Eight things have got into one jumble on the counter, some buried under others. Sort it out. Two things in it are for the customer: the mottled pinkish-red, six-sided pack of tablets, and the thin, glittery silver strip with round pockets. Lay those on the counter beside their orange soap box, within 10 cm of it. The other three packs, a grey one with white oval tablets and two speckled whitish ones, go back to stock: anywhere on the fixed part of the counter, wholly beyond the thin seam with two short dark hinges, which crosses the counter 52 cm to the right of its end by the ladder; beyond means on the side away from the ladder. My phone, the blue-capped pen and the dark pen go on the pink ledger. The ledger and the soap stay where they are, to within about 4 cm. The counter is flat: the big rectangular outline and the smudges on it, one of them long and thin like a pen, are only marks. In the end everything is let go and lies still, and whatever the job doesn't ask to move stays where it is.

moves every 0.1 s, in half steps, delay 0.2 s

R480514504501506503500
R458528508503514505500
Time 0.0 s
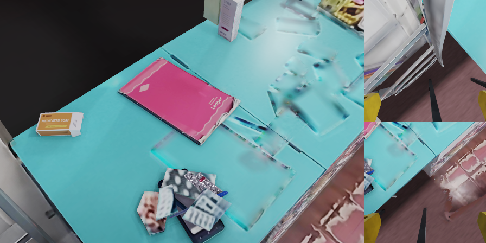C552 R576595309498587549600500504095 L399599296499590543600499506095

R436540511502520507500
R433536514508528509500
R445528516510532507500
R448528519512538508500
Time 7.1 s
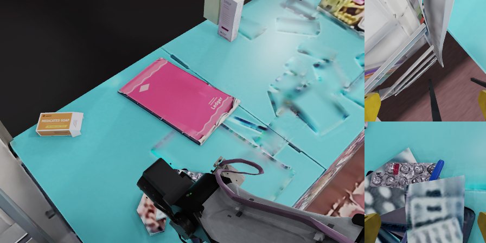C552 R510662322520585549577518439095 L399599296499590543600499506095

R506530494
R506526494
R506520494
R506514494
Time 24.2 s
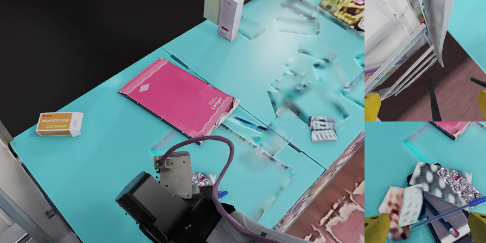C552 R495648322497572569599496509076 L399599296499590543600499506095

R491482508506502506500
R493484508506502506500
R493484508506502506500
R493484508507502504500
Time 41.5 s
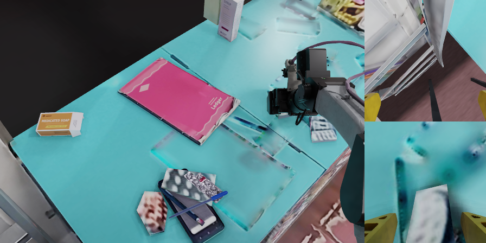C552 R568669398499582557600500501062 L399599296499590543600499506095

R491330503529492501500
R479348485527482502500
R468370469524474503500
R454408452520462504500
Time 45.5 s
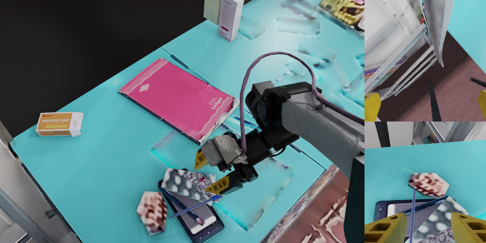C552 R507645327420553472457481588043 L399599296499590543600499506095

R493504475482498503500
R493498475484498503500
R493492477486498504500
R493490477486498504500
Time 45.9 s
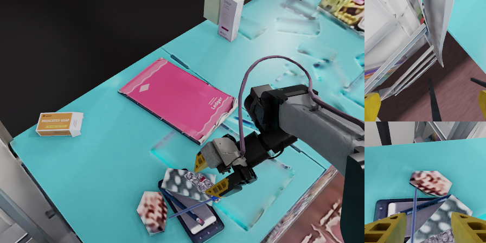C552 R507647327420553471457483588043 L399599296499590543600499506095

R493490477486500504500
R493488477484500503500
R493488477484500503500
R493488475484500503500
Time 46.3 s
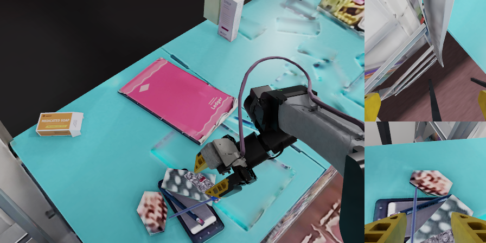C552 R507648327420553471456483588043 L399599296499590543600499506095

R493488475484500503500
R493488475484500503500
R493488475484500503500
R493488475484500503500
R495490477484500503500
R498492480487500502500
R500494487491500501500
R500496492494500500500
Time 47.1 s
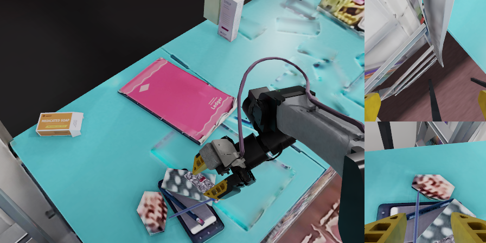C552 R506647326420551469456484588043 L399599296499590543600499506095

R500498492
R500498494
R500498494
R500498494
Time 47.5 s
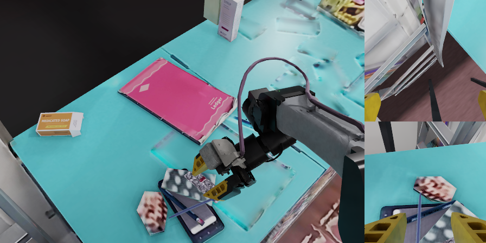C552 R506646325420550468456486589043 L399599296499590543600499506095

R502498494
R502498494
R502498494
R502498494
R502498494
R501498496
R501498496
hold
R501516496503504490500
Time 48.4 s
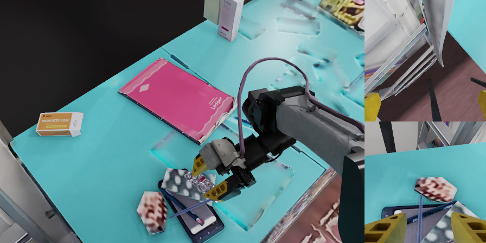C552 R506646324420550468456487589043 L399599296499590543600499506095

R504532495508506482500
R503546499510506482500
R501540511514504488500
R502536521517502493500
R504538522516502497500
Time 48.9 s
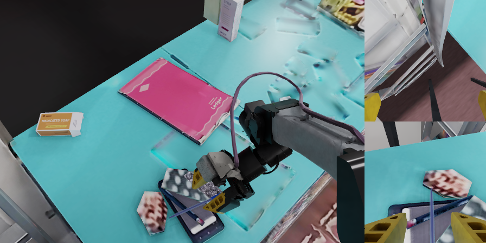C552 R506654321422553466457493590043 L399599296499590543600499506095

R503532518512502495500
R504538514508502494500
R505540512506502494500
R505538510506502495500
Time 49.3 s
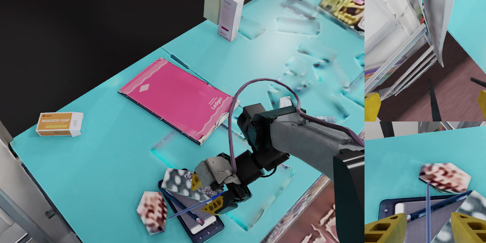C552 R505658322422554469457489590043 L399599296499590543600499506095

R506536508504502495500
R505532510504500495500
R505528510504500495500
R506530508504502495500
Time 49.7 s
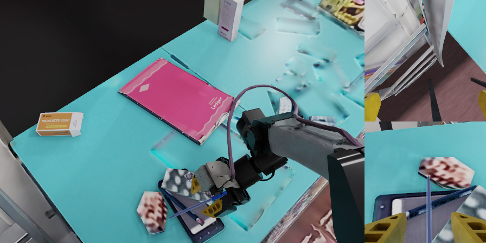C552 R505662322422555470457488590043 L399599296499590543600499506095

R505528510506500495500
R505524510506500495500
R505520510506500495500
R505514510506500495500
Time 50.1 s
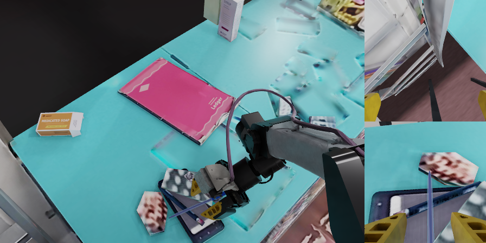C552 R505665322422555469457489590043 L399599296499590543600499506095

R506510508506502495500
R506510508506500495500
R506510508506500495500
R506508508506500495500
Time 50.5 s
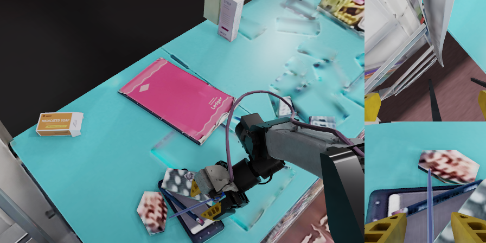C552 R505666323422555470457489590043 L399599296499590543600499506095

R506508508506500495500
R506508508506500495500
R506508508506500495500
R506508508506500495500
R506508508506502495500
R505506506
R503502503
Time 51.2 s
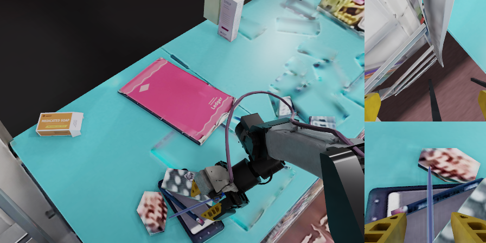C552 R506666323423556470457488590043 L399599296499590543600499506095

R503498503
R501496503
R501496503
R501496503
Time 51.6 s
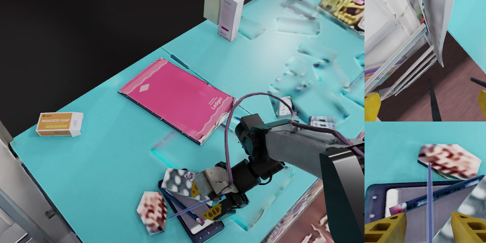C552 R506667323423557471457487589043 L399599296499590543600499506095

R501494503
R501494503
R501496503
R501494503
R501494503
R501494503
R501494503
R501494503
R501496503498500499494
R501494503500500500494
R501494503500500500489
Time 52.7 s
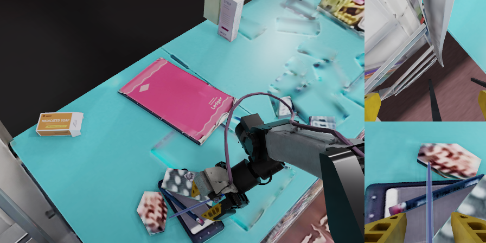C552 R506667323423557471457488589042 L399599296499590543600499506095

R500496500500500500489
R500496500500500500489
R502496501500500500489
R502496501501500498489
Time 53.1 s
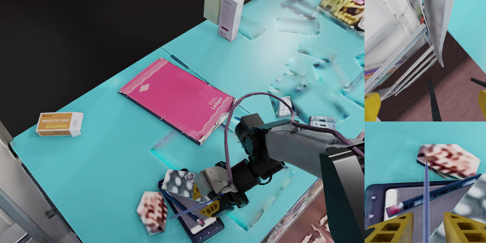C552 R506667323423557471457487590027 L399599296499590543600499506095

R502498501499500497489
R502498501499500497491
R504498501499500497493
R504498499499500497495
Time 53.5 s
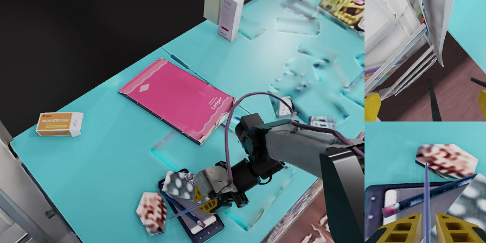C552 R506667323423556471457487590011 L399599296499590543600499506095

R503498499499500497495
R503498499499500497495
R503498499499500497504
hold
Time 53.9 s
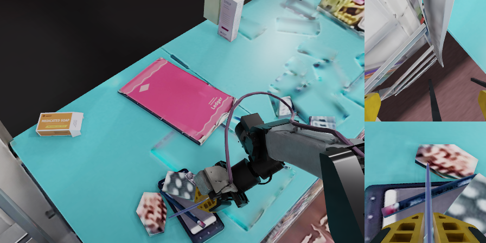C552 R506667324423556471457487590008 L399599296499590543600499506095

hold
hold
hold
R501476504504500499500
R500456508510500501500
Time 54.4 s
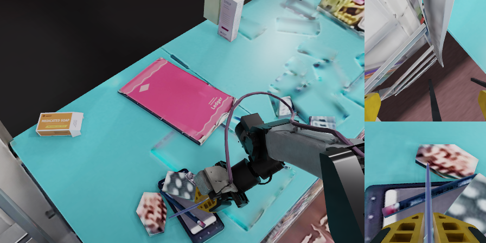C552 R506667323423556471457488590008 L399599296499590543600499506095

R497424516518500503500
R492392525525500508500
R491384541526508512500
R491392554523514514500
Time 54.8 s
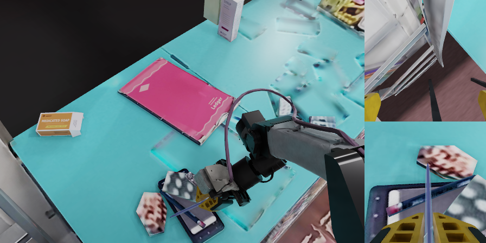C552 R506663324424559472457486589008 L399599296499590543600499506095

R495424570513524512500
R500448588507532513500
R499462575507528513500
R497472583504530514500
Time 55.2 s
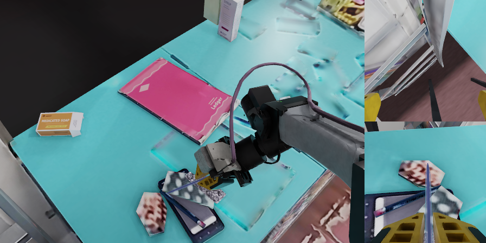C552 R506650331421559483464478590008 L399599296499590543600499506095

R495480591502534515500
R495482589502532515500
R499490598500536515500
R499496604498538514500
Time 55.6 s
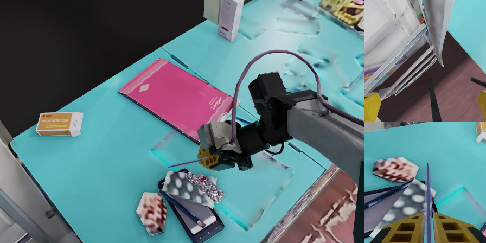C552 R507647341418557496480478595008 L399599296499590543600499506095

R497496596500534513500
R499494602503536511500
R502492608503538511500
R502490599503534511500
